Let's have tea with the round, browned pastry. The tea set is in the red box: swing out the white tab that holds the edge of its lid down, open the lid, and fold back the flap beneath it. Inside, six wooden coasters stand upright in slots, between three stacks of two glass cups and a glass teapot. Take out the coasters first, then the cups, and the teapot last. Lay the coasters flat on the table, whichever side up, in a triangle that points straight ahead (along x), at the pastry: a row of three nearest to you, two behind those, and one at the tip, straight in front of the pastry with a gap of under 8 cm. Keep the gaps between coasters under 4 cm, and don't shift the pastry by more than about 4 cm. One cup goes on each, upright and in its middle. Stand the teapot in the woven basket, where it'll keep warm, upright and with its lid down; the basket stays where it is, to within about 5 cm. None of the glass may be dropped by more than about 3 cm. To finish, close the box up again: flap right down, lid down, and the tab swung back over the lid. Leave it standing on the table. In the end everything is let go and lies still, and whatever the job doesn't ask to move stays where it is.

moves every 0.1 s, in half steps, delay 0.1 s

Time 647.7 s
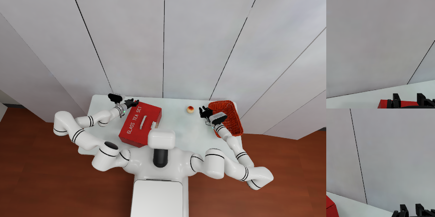C563 R565779397461542582590501543020e615722286 L455782413536565567593483467036e390695335

R474520497460480468500 L542500470463502526500
R454502503462468460500e451290701 L556490465469502522500
R458496504462478464500e417324669 L547488475481502513500
R454496497466480470500e421376621 L529500476484500507500
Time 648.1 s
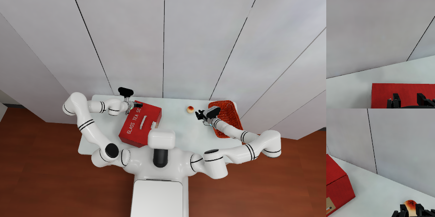C563 R560786393460566564585501553020e618694311 L461783406526582551594491468036e405678347

R466486504475488477500e436416578 L507502488492498504500
R469478512485494485500 L517504477488500509500
R478498497483500485500e470476532 L526508461481500513500e531504522
R465512476471498482500e462480544 L550512433469500522500e562508539
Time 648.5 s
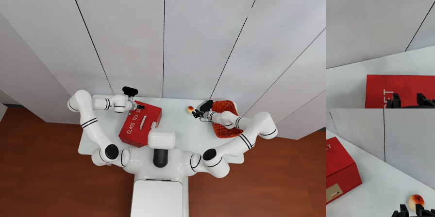C563 R555785394463576553580497560020e609681325 L464784402520588543595494469036e412676350

R448522457459492478500e449480559 L553520411460498530500
R433526442453488477500e444488565 L561524403456500530500
R418526428449484477500e440498571 L557526409458500530500e611548546
R422520426455484486500e457506554 L540526430465500524500e584562535
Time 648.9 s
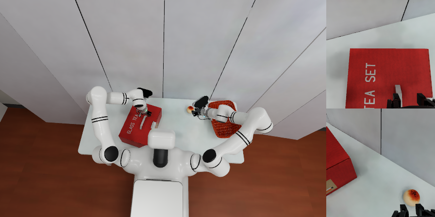C563 R553786395473585545580493560020e605679330 L474787387501598518596505471036e428679358

R441512441470488496500e480512529 L525526443473502520500
R479504475490498501500 L508516471487500511500
R506504498 L509506487
hold
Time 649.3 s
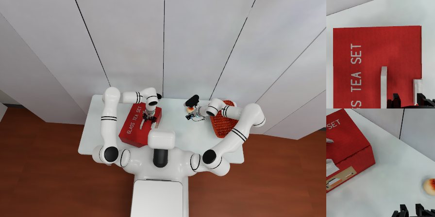C563 R544788387474592530576500566020e601680336 L479791378490599503595511470036e440687362

hold
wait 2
L512508495498500494500
L522518491495500488500
L525532489495500486500
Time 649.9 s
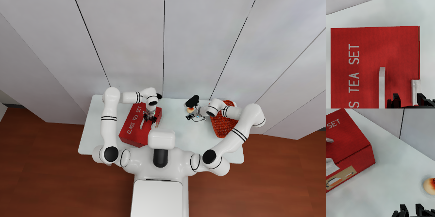C563 R545788387474592530576500565020e601680336 L480792377493600503595508469036e440688363

L525540489495500486500e478548507
L516540491498500492500e484550507
L504540492
L515522489
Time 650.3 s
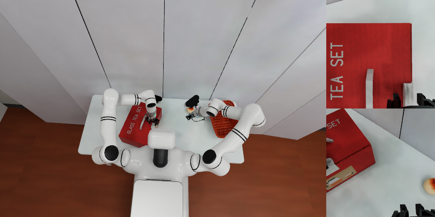C563 R545788387474592530576500565020e601680336 L484799376500600501595500469036e438695364

L533508488
L543500488
L545500483e534518500
L547500481e532518500
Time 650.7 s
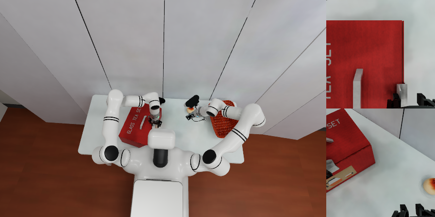C563 R545788387474592530576500565020e601680336 L490800374499600501595501470036e443697364

L541502484
L514482493
L490462503
L459454516502498504500
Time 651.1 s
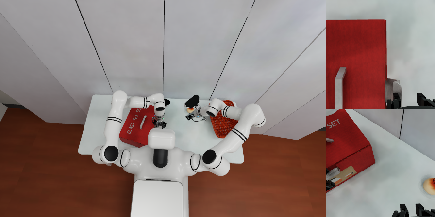C563 R545788387474592530576500565020e601680336 L495797371500600500595500469036e446697364

L445456523502498508500
L425472528505500514500
L412486533507500520500
L408498531507498522500
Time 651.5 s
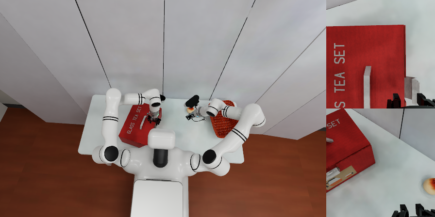C563 R545788387474592530576500565020e601680336 L484792376492600502595508469036e441693364

L417500529507498520500
L441516519505500512500
L461532512502500506500e482530503
L476540505e486540505
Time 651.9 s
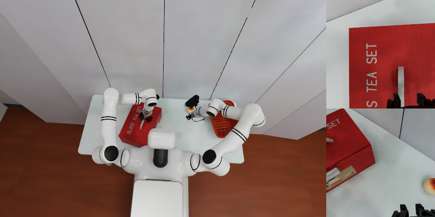C563 R545788387474592530576500565020e601680336 L469794381481598507593520470036e438693364

L486544501
L496526500
L498510498
hold
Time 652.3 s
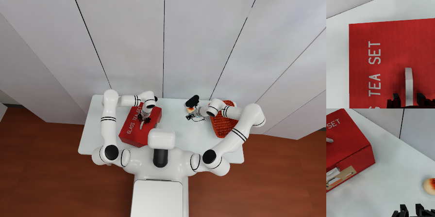C563 R545788387474592530576500565020e601680336 L467799381480598506593521470036e436698364

hold
L500502500500500500471
L500502500500500500471
L500502500500500500482
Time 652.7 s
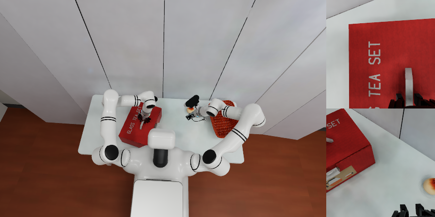C563 R545788387474592530576500565020e601680336 L467800381480598506593520470013e436698364

L500500500500500500495
hold
hold
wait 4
L494480502500500496490
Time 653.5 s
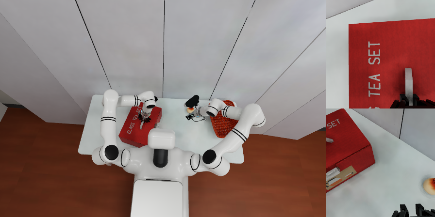C563 R545788387474592530576500565020e601680336 L467800381481598506593520470013e435698364

L490460505497500490490
L478444509495498486490
L473438512495498484490
L463438516497498484490
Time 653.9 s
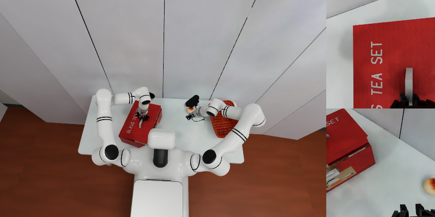C563 R545788387474592530576500565020e601680336 L466792381488599503594512468013e428694362

L457442516497496486490
L451448519497496486490
L445452521495496486490
L443460521495496486490
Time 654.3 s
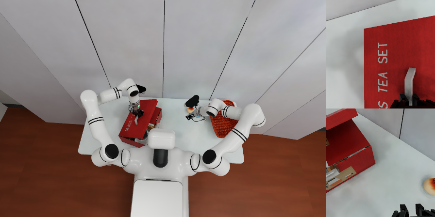C563 R545788387474592530576500565020e601680336 L458781384502600499595498468013e414688356

L445468519497496488490
L463482512500496496490
L480494507
L490500505
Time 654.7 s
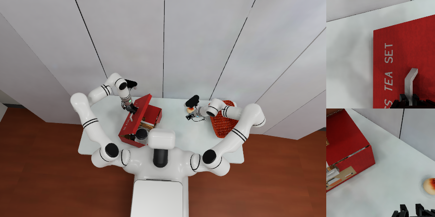C563 R545788387474592530576500565020e601680336 L452777386508600497595492468012e408687353

L490500503
L490500503
L490500503
L490500503
L490500503
L490478505500498502514
L488456505500496502509
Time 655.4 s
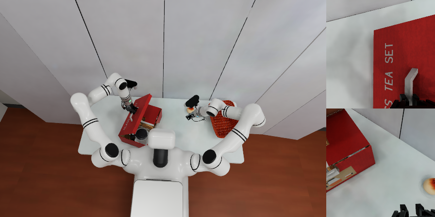C563 R545788387474592530576500565020e601680336 L452776386507600497595492469013e408687352

L498452502502488500506
L508464502504480500500
L518464499504466502500
L528460498506454502500
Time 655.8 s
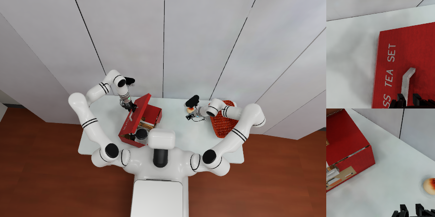C563 R545788387474592530576500565020e601680336 L452768386506600500599494486021e409682351

L540454496508444502500
L546450495508436502500
L556456493508436502500
L562464491508434504500
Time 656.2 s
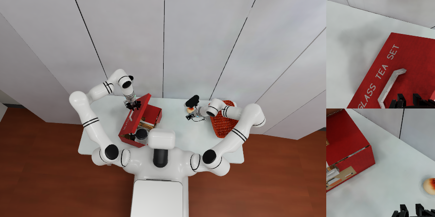C563 R545788387474592530576500565020e601680336 L461760385503600507594494533021e415676352

L567486486508434504500
L571500486508436502500e569494522
L563522488508438502500e569506524
L553538489506438504500
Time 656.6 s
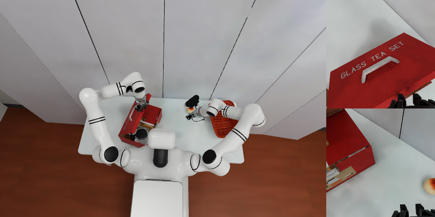C563 R545788387474592530576500565020e601680336 L472759383498599512570493571021e425673354

L534546494506446504500
L520546499506456502500
L500532504504470502500
L490518505502482502500
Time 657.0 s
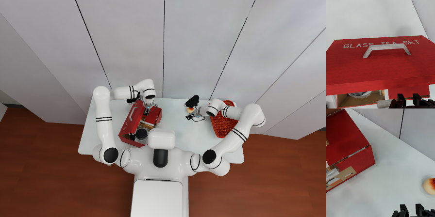C563 R545788387474592530576500565020e601680336 L478768383491599514538490592021e435674357

L467492512502490502500
L449474517502496504500
L425458526502496506500
L415452529502498508500
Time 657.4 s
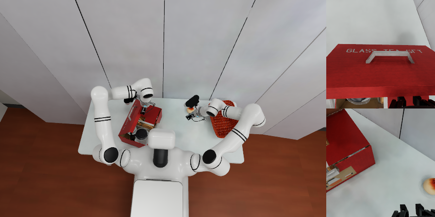C563 R545788387474592530576500565020e601680336 L469765386488598515533490594021e430673356

L406454533504496508500
L404460533504496508500
L400472534505496510500
L398480534505496510500e453506485
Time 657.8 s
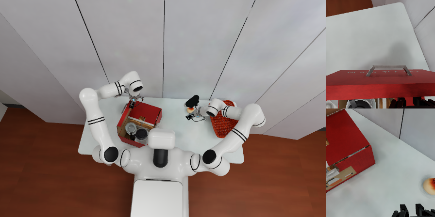C563 R545788387474592530576500565020e601680336 L452758392482597517533490594021e422671352

L404492531503496510500e457512486
L407500529503494510500
L427506522502496508500
L441506519502498504500
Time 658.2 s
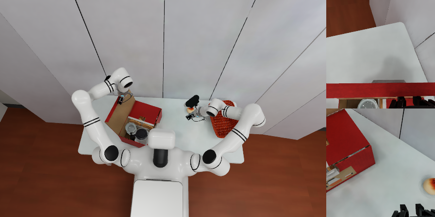C563 R545788387474592530576500565020e601680336 L434757398475595518533490594021e415672350

L486510505
L524512493
L563532481492500494500
L577550474481500491500
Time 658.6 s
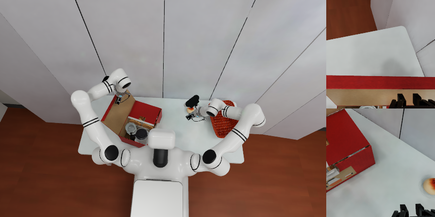C563 R545788387474592530576500565020e601680336 L433760398475595518531490595021e414674351

L584568467473500485500
L586578465469502482500
L584584463467500480500
L586586461467500482500
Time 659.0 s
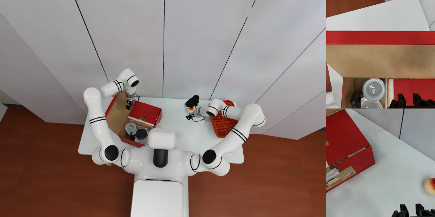C563 R545788387474592530576500565020e601680336 L449773393485599500531504595021e423683358

L570588462473500485500
L554588465479500491500
L531572474490500495500
L519558479e504546504
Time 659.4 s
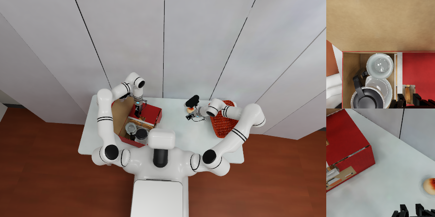C563 R545788387474592530576500565020e601680336 L462790386494599485532517593021e431695363

L505530490e498528502
L504510494
L502498500
hold
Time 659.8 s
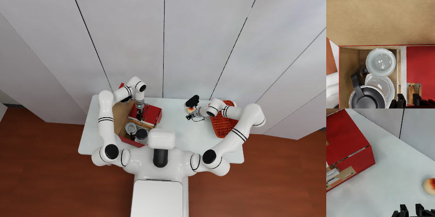C563 R545788387474592530576500565020e601680336 L463796385494598484532517593021e431701363

L502512498500500500506
L502526494500500500506
L499538490
L497542490
L498540492
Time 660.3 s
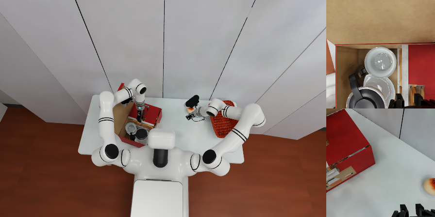C563 R545788387474592530576500565020e601680336 L463801384494599484532517593026e431703363

L498534492
L500518496
L500506498
hold
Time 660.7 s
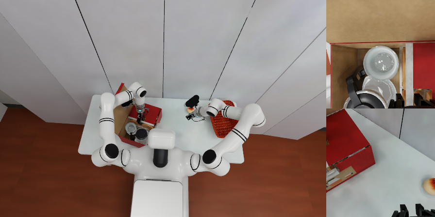C563 R545788387474592530576500565020e601680336 L463806383494598484532517593026e431706363

hold
L500500500500500500481
L500500500500500500481
L500500500500500500489
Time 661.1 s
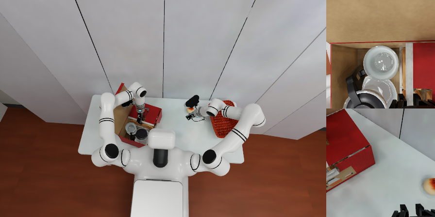C563 R545788387474592530576500565020e601680336 L463806383494599484532517593016e431706363

hold
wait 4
L500478502
L500456504504500500490
L503428514508500498490
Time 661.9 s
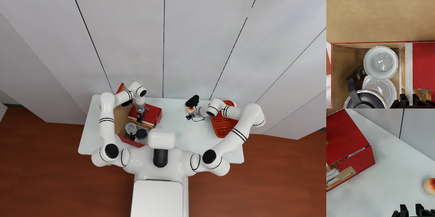C563 R545788387474592530576500565020e601680336 L463804383494599484532517593012e430705363

L507412524508500496490
L512406541510498495490
L515410553512500497490
L520418567514500495490
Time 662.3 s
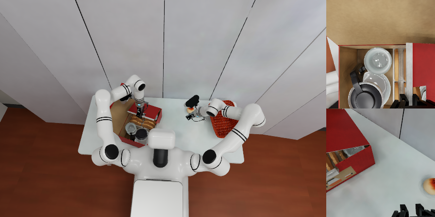C563 R545788387474592530576500565020e601680336 L465788387496599488532512594013e429696363

L524426577518500495490
L529438589524498493490
L531448594528500490490
L534464600530500490504
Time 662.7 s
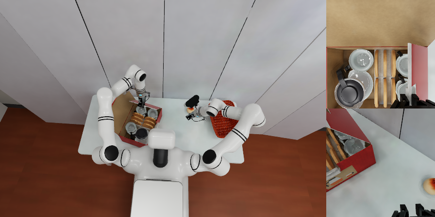C563 R545788387474592530576500565020e601680336 L469775401500600499532501595011e434690363

L536474604530500490500
L533494596526500493500
L535504592526500493500e530530506
L530512576522500493500e524532507
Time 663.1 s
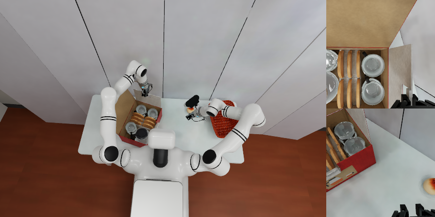C563 R545788387474592530576500565020e601680336 L475771421506598519531481593009e439690363

L523518559516502493500
L514512529508500498500
L505506510
L502504500500500500490
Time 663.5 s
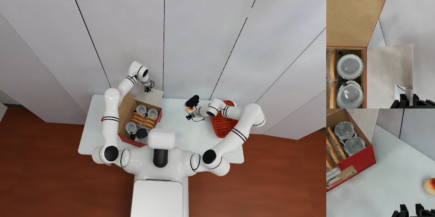C563 R545788387474592530576500565020e601680336 L479773431509596528530471591012e442694364

hold
L502502500500502500504
R494500504504496508500 L502502498500502500516
R490502509509492518500 L502502498500500498516
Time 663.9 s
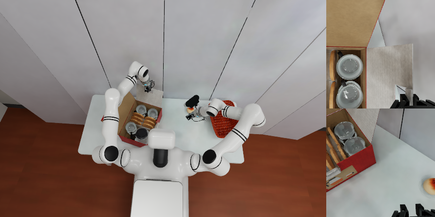C563 R544788387472591531574500567020e603682334 L479773431509596528531471591014e442694364

R486504509516490529500 L498478494500500500511
R482504509520490537500e569580440 L494452492
R478504497524494541500e572608422 L495442486
R475510483522496543500 L493446484
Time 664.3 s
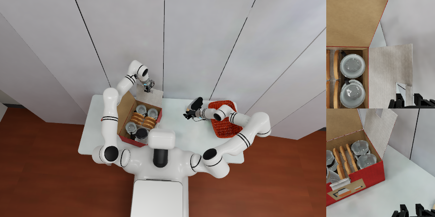C563 R539786390451578539566503575020e611693326 L479768429509596527531472591026e441692363

R464508466524496543500 L483474477498500502500
R458502462523500545500 L478500469496500504500
R451502447522498543500 L470526458492498506500
R445490451526498545500 L463540454490498509500
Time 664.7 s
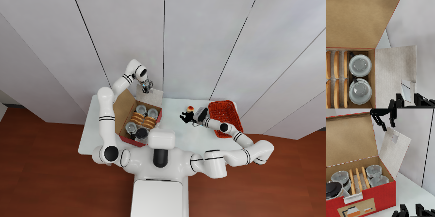C563 R531785386430551550559502581020e616723303 L476765423507597525531474591026e436688362

R441488449526498545500 L470534466492500508500
R440480457526498545500 L479524481496500506500
R450480467522498537500 L481530481496498506500
R461480476516500529500 L474542471494498506500
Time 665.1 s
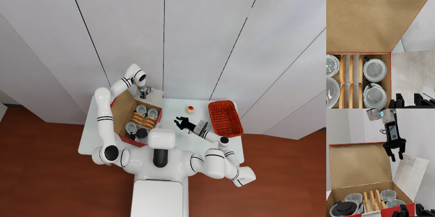C563 R521782377419520555556499583020e600749282 L471772416502598520532480593026e432690362

R479488489509500516500 L466566456489500511500
R492494496502500506500 L457584446487500513500
L457594442485500515500e488554505
L461594444485500513500e494558502
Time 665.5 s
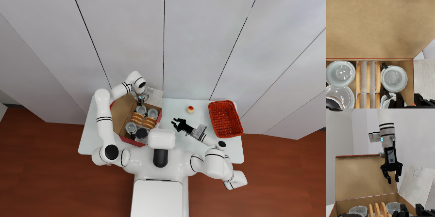C563 R518781375417509555556500583020e592754279 L464786407494599512532490594026e429695363

L470578456487500511500
L478560469490500509500
L493528486
L500510494
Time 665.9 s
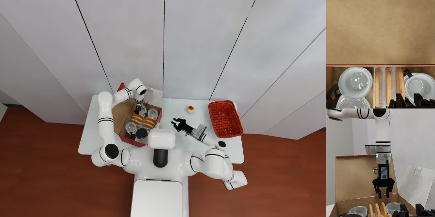C563 R518780375417509555556500583020e592754279 L458800399487599504532501595026e430704363

hold
hold
L498522502500500500494
L496544504502500500494
L494554500
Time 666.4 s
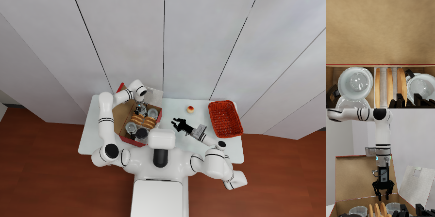C563 R518780375417509555556500583020e592754279 L458803399487599504532500595023e430706363

L496548500
L496528500
L500510500
hold
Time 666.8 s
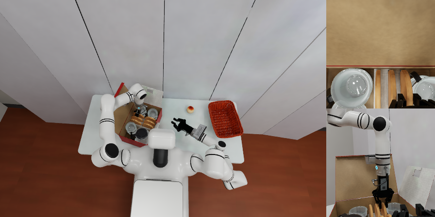C563 R518780375417509555556500583020e592754279 L457811399487599505532500595020e430710363

hold
hold
hold
R500500500500500500508 L500500502500500500480
R500500500500500500508 L500500500500500500480
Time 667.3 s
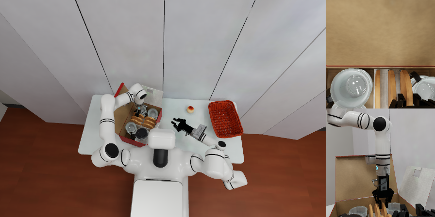C563 R518780375417509555556500583022e592754279 L457811400487599505532500595010e431710363

R500500500500500500505 L500498500500500500490
L500498500500500500495
L500500500500500500495
L500500500500500500495
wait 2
L500474500
L500450500
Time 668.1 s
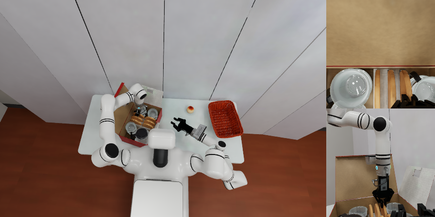C563 R518780375417509555556500583027e592754279 L457810399487599505532500595007e430709363

L498424502
L496410502
L496406504
L498412504
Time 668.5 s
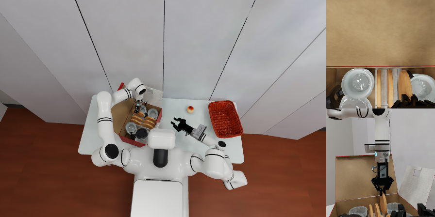C563 R518780375417509555556500583027e592754279 L457795399487599504532500595007e429701363

L516436497500504496495
L532458492498508494495
L563466481495512490495
L591464473493516488495
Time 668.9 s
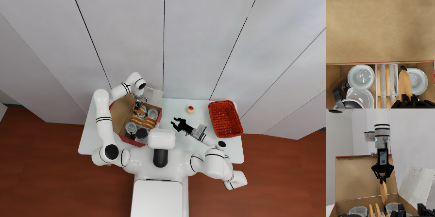C563 R518780375417509555556500583027e592754279 L463782398491600503536500593007e431695363

L616468464493520486495
L626472459493522484495
L626476459491522484495e568510504
L620478461491520486495e574512500
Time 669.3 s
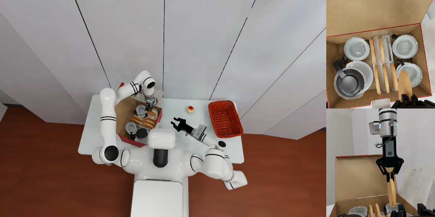C563 R518780375417509555556500583027e592754279 L484777391501600499547500588007e439693363

L592486467493516490495
L571488474496512492495
R483502513 L533494486498506496495
R463504526 L514500493
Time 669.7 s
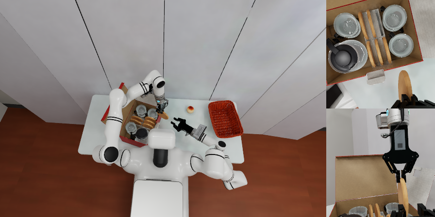C563 R517781376418509556556500583027e591755281 L502773386508600495556500583007e450694363

R450504531
R452502531
R471500518
R488500505
